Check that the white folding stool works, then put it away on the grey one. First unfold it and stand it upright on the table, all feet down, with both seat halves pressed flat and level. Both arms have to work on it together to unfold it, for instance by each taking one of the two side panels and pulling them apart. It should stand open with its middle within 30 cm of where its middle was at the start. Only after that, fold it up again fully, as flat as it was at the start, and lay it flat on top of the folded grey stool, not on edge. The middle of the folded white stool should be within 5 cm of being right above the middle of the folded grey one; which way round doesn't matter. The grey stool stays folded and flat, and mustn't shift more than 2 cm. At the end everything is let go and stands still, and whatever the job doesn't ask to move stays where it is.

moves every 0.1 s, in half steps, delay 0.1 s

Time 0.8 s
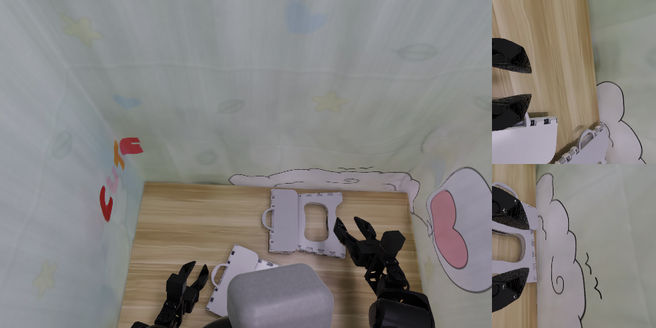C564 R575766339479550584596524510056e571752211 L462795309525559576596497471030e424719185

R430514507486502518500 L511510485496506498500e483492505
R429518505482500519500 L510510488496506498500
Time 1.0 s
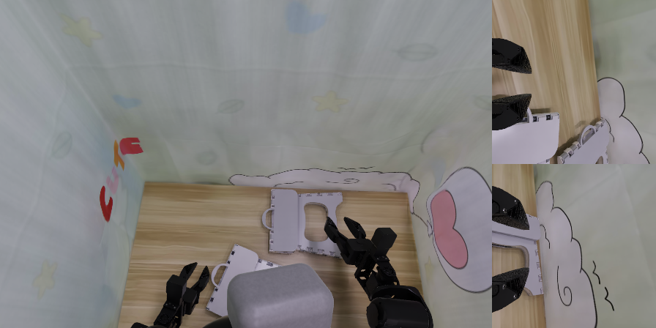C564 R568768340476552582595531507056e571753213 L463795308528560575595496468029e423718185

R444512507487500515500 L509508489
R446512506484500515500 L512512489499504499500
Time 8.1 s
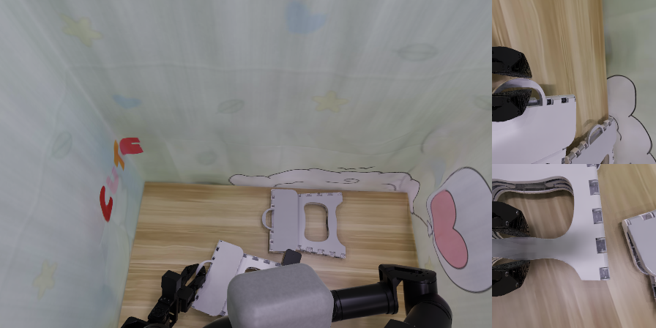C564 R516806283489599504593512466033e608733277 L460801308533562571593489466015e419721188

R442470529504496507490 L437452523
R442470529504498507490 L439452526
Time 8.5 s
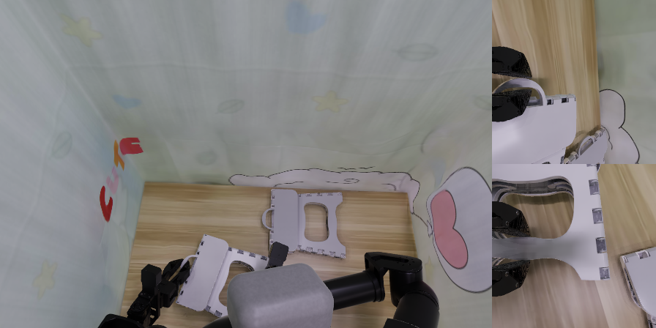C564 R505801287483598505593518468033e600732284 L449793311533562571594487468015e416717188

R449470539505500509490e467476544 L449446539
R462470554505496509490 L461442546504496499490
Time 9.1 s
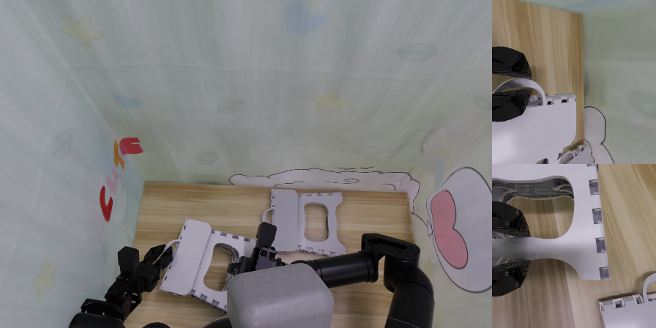C564 R493792301471595507592530476033e598726292 L437781321529563572596484475015e413721193

R510476573504486513490 L511434542506486497490
R511476574505484514490 L518430540506484497490
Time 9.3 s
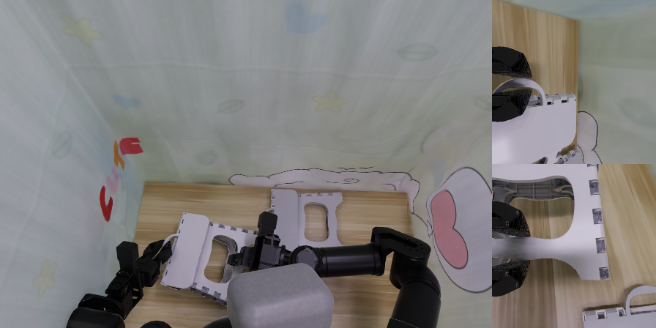C564 R493790308465594506592535482033e601722293 L437777324525563573597484481015e414725196

R514478577505482517490 L525428539506482497490
R513484561502488514490 L524436535509488498490
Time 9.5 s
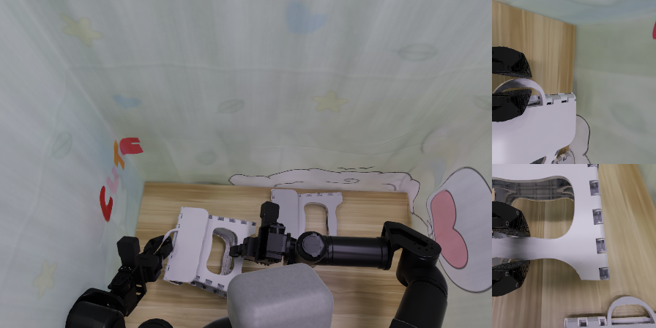C564 R493788314459591505590541489033e604718294 L438772326520564574598484488015e415730199

R510488561502488517490 L530436535509488498490
R506490565502482523490 L534434534506482497490
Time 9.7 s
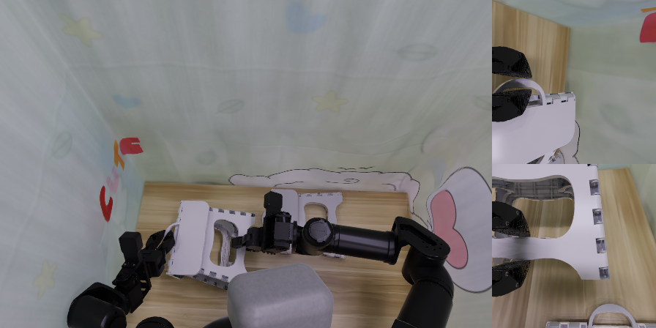C564 R494786320453588503588547493033e606715295 L439767329516563576598484493015e417735204

R501496569502486528490 L541432541508486500490e495542575
R496506564500490530490 L543438542507490502490e481528577
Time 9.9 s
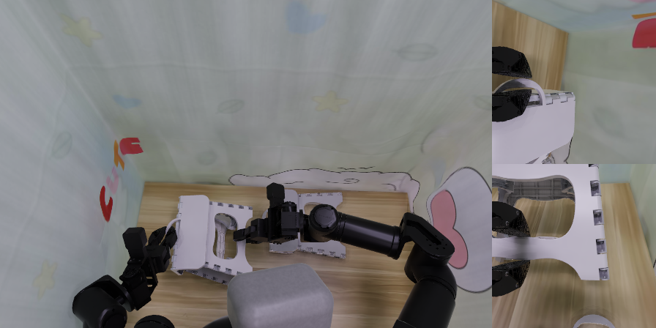C564 R494785327445583500583555500033e607713295 L441762332509563577599485501015e418740210

R488524546499492531490 L545456537504496504490
R480534540499496531490 L545466537505500506490
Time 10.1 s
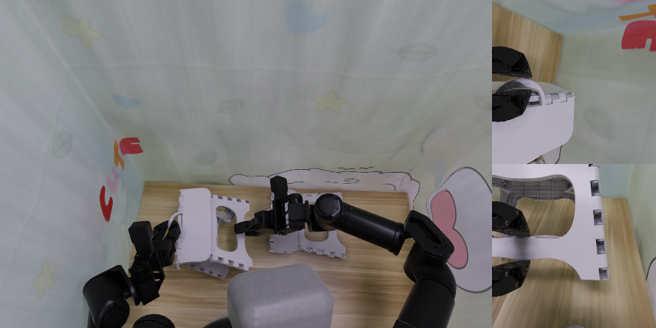C564 R492785332435576498576565503033e606713296 L443758335504563578599487505015e417742217

R471548524497500532490e466548493 L544484530504504510490
R464556514497504532490e459556488 L546494526502508511490
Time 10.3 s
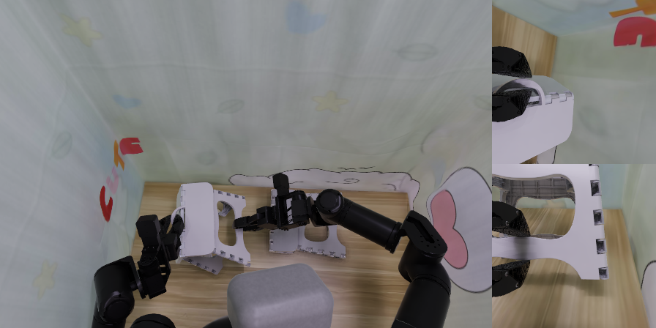C564 R490789336426568497568574504033e603716296 L446756338500562578599492507015e415744224

R460558501496506531490 L542504519501512513490
R462552494496506525490 L536512513501512513490
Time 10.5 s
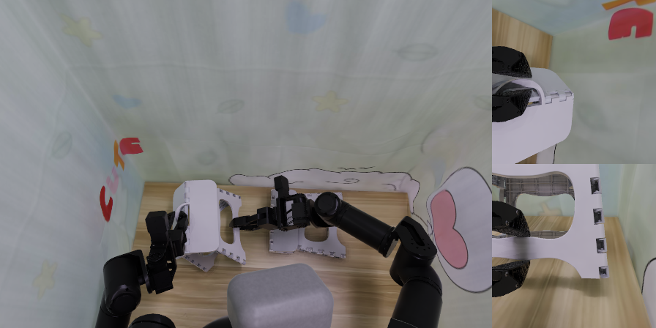C564 R487794338419558498558581502034e600721295 L448756341498562578600497505016e414745229

R468544491496506520490 L528512507499510511490
R473536492499504514490 L522514504500508508490
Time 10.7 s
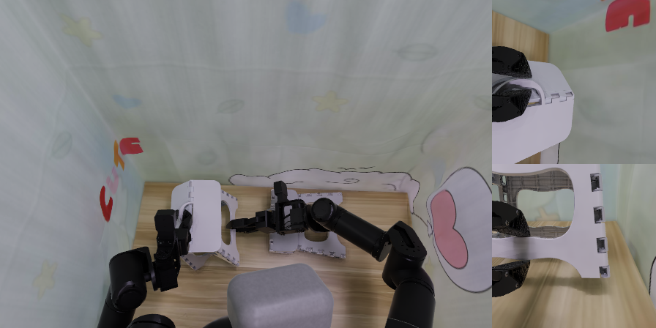C564 R484799338414551500551586500034e596725293 L451758342497562578600502502016e414745232

R480530493501504510490 L517512504501508507490
R486524494500502508490 L514510501501506504490
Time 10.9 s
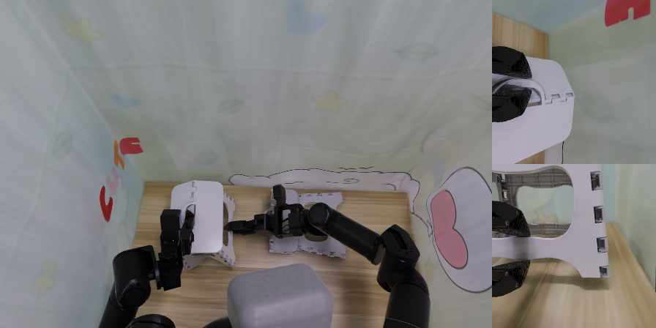C564 R482802338412547502547588500033e594728293 L452759342497562578600505500016e414745233

R486520494498502507490 L511508501501504504490
R489516494 L510506499
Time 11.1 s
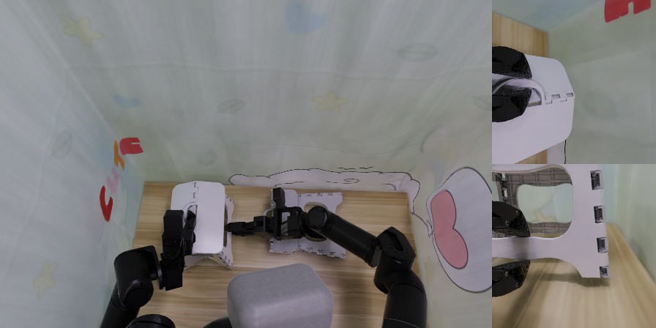C564 R480804338410544502544590499033e592729292 L453761343497562579600507498016e414745233

R492514494500500503490 L508506500500504503490
R493512495 L506504500e490494501
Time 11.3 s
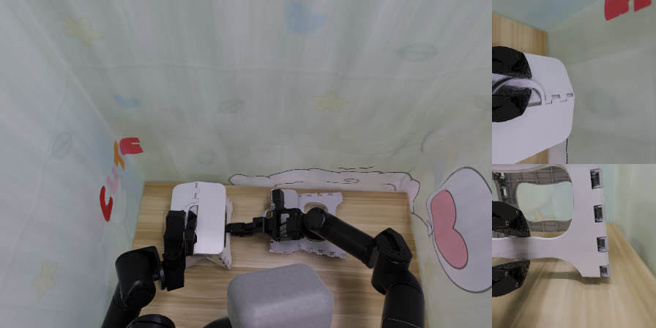C564 R480806337410543503543590498033e591730292 L453761343497562579600508497016e414745233

R492514497500502503490 L506504500500502503490
R492512497e489514491 L504504502
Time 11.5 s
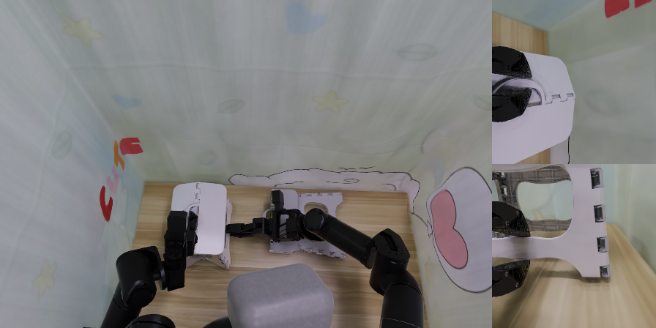C564 R479807337409542503542591498033e590731291 L454762342497562578599509496016e413745233

R493512495500502503490 L506504500501502501490
R496506496
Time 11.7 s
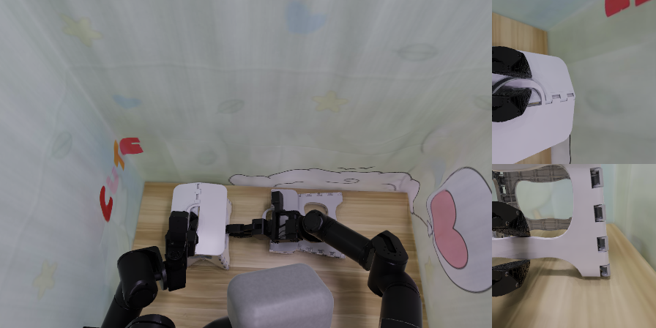C564 R478808337409541504541591498033e589732291 L454763342497562578599510496016e413745233

R497504494
R499502496
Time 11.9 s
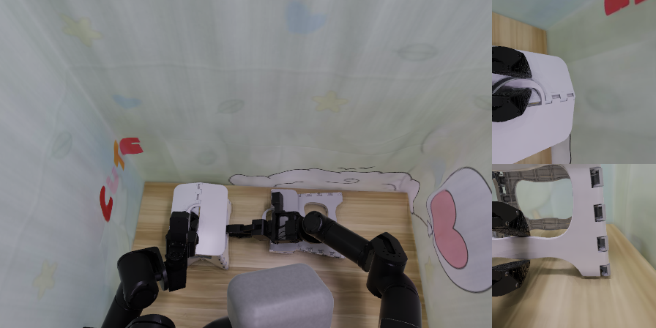C564 R478808337409541505541591498033e589733290 L455763342497562579599510495016e413745233

R499502496
R499502496
R499502496
R497502497
R497502497
R499502496
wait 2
L500500503500500500515
L500502503500500500515
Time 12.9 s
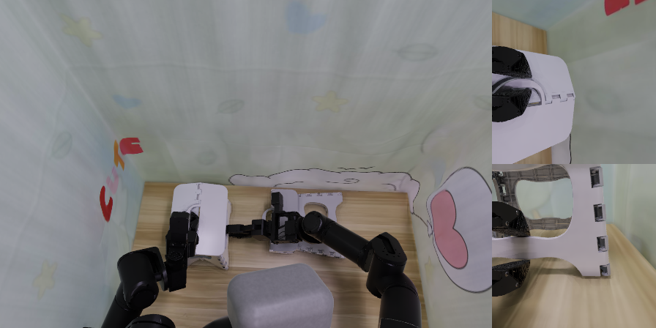C564 R478808337409541505541591498033e589733290 L455763342497562579599510495016e413745233

L499510501500498500513
R501498507 L500518497499496501506
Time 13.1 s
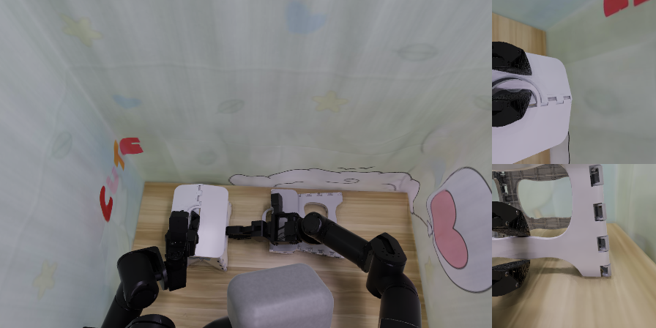C564 R478809336409541504541591498033e589733290 L454763343496561579599510496026e413745233

R501496507 L503520494499496501500
R501496507 L506514495
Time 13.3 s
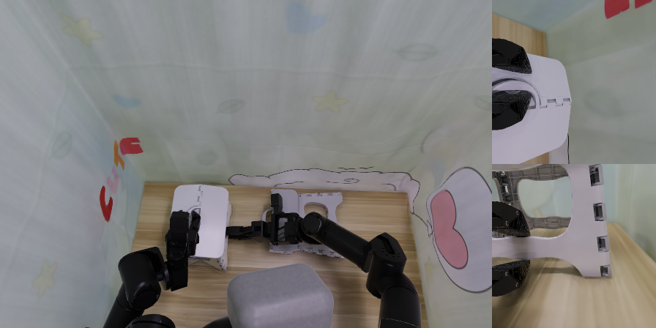C564 R478809336409541504541591498033e588733290 L454764343495561579599511498029e414745232

R501496507 L506516495497498500500
R501496507 L506516495497496500500
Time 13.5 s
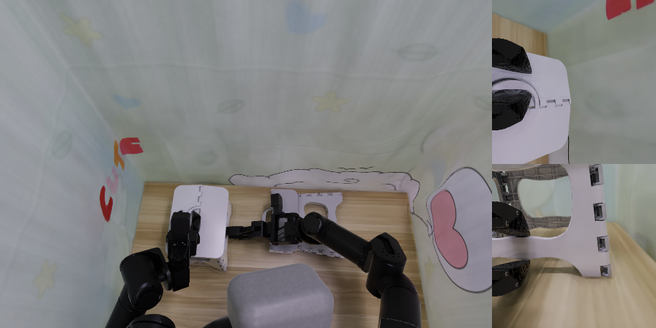C564 R478809336409541503541591498033e588733290 L454764343493560579599511500029e414745232

R500496506 L506520495
R500496506 L504516496499498499500e499498496
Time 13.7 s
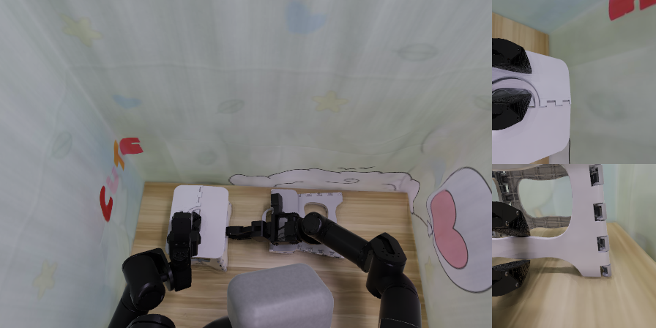C564 R478809336409541504541591498033e588733290 L454766343492561579599511501029e415746231

R500496506 L503514494
R500496503 L505512493
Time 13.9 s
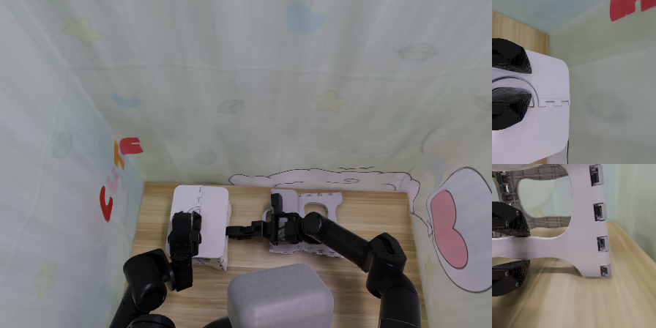C564 R478809336409541504541591498033e589733290 L454766344491560580599510503029e415746231

R500498503 L503512492
L503512492
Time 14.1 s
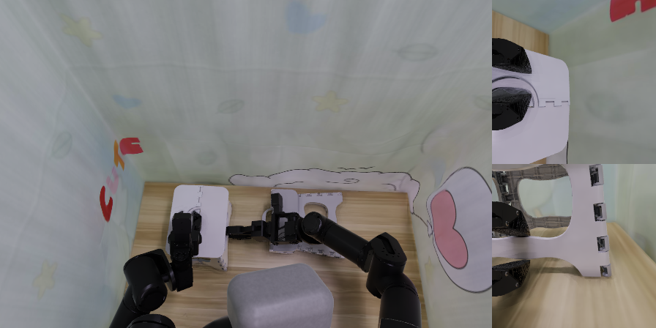C564 R478809336409541504541591498033e589733290 L454766344491560580599510503029e415746230

L503512492
L503512492
L503512492
L503512492
R499498501500500500516 L511494471498500489493
R499498501500500500516 L518474448500498476493
R499498499500500500514 L512476459501498480494
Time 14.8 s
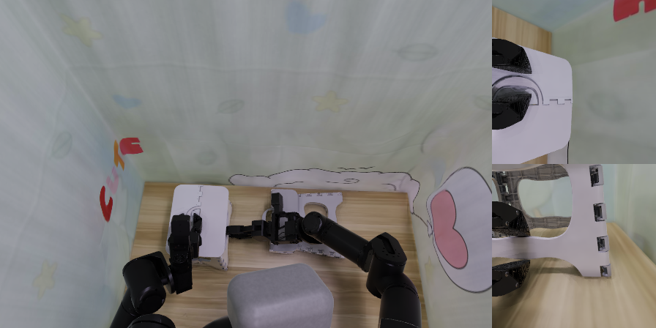C564 R478808337409541504541591498037e589733290 L455765340495561579600505503027e415745227

R505504493499498499507 L506494454505498487500
R509504492 L513506437506500486500
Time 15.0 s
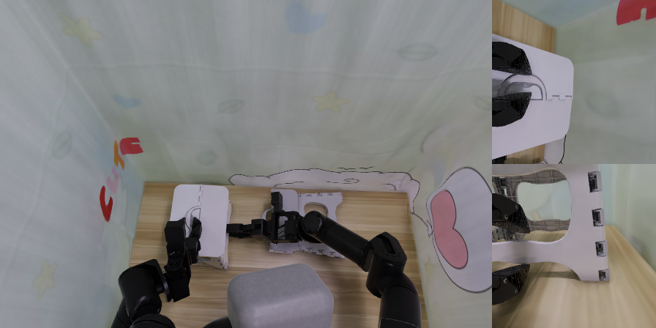C564 R478807337409540504540592498046e589733290 L456762337497559581600499504023e416743220

R512504495 L520512424503500486500
R513502496 L511512423508500490500
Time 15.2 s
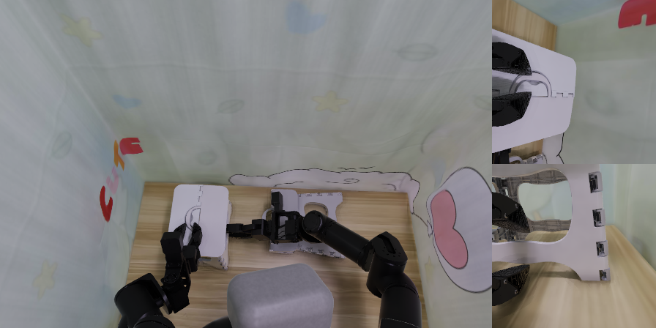C564 R478807337409540504540592498047e589732290 L457762332500556583600494505023e417737208

R512500495 L511512417512502492500e484362376
R512502495 L512522413507504493500e482364406
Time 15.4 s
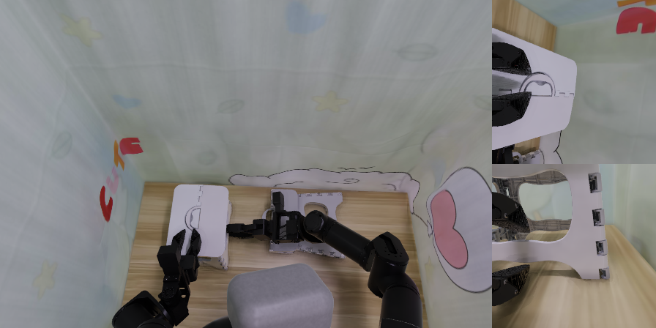C564 R479807337409540504540592498048e590732290 L457760326500550587599491505023e416727197

R507504493 L512528413509506495500
R503504494 L507528413513502496500
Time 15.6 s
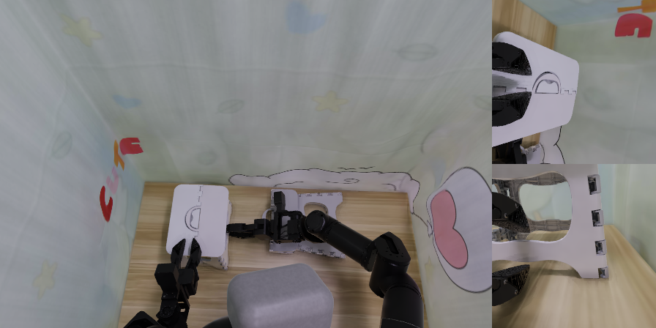C564 R480807337409540504540592498048e590732290 L457760319503544590599489503023e415714187

R503504494 L505534417509502498500
R503506494 L506544429511502501500
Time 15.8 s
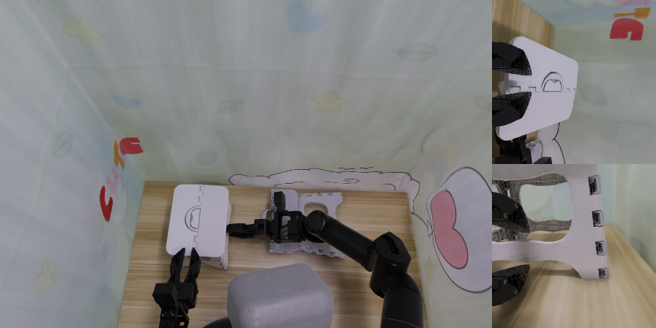C564 R480807337409540504540592498048e591732290 L458761312504538593599488501023e416705182

R503506494 L504546439521504508500
R502504496 L509566457519504512500
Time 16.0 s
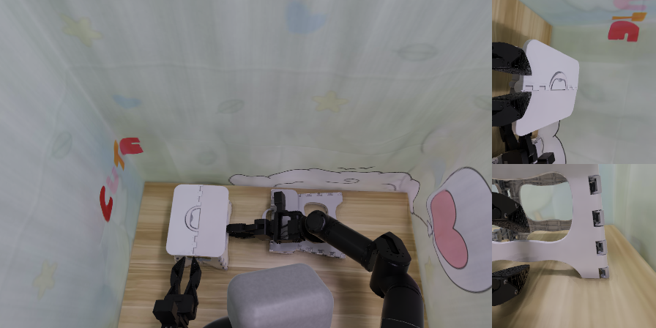C564 R480807337409540504540591498048e591732290 L458763306505530595599490499023e418702180

R502504496 L511570479516504512500
L507552496512504510500
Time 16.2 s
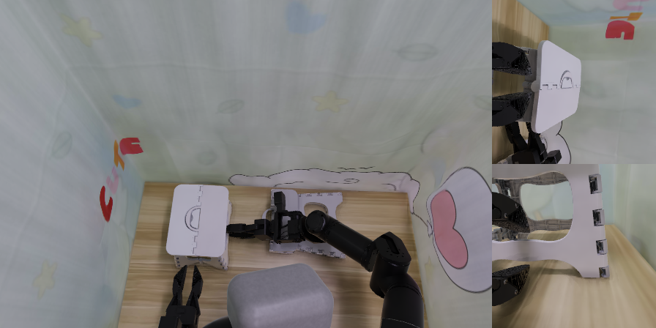C564 R480807337409541504541591498048e591732290 L459769303505523597600494496023e422705179

L504542507507502507500
L502530514
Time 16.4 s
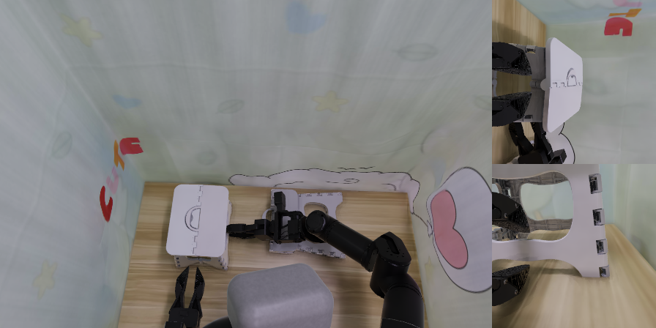C564 R480807337409541504541591498048e591732290 L460773302506519598600498495023e424710180

L504524516501500501500
L504520513501500501500
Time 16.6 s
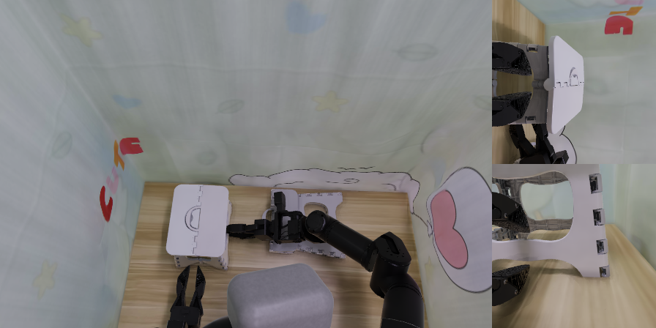C564 R480807337409541504541591498048e591732290 L460775304506518598600499495023e424714182

L502518511
L502516509501500501500
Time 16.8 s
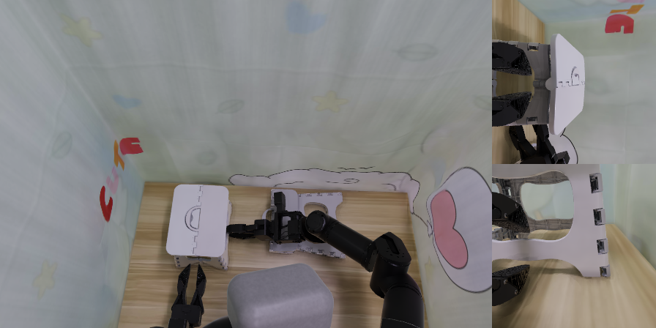C564 R480807337409541504541591498048e591732290 L460777305506517598600500494023e425716182

L501514507
L501514507e494516511
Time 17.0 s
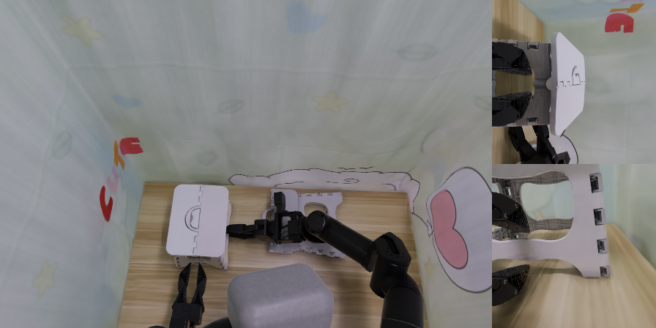C564 R480807336409541504541591498048e591732290 L460778306506516598600501494023e425718183

L501514507500500500500e492514512
L503514506
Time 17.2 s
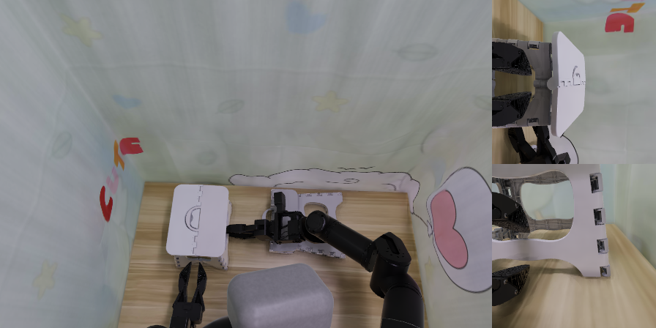C564 R480807336409541504541591498048e591732290 L460779307506516599600501494023e425719184

L501510501
L500506500
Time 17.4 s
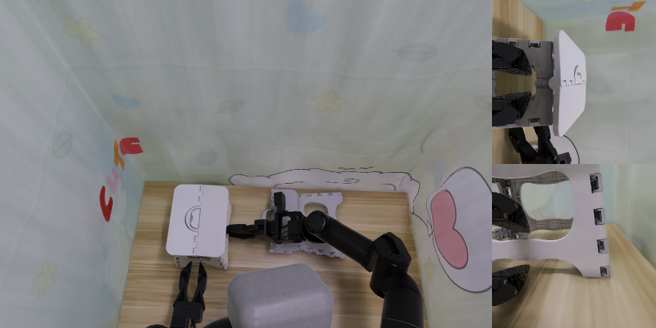C564 R480807336409541504541591498048e591732290 L461779308506516599600501494023e425720185

L500506500
L500506500
L500506500
L499504499
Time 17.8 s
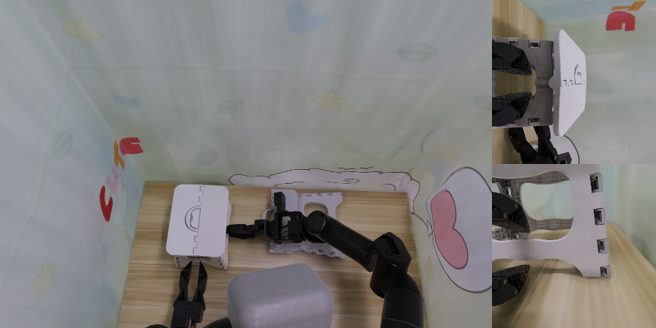C564 R480807336409541504541591498048e591732290 L461780308506516599600501494023e425720185

hold
hold
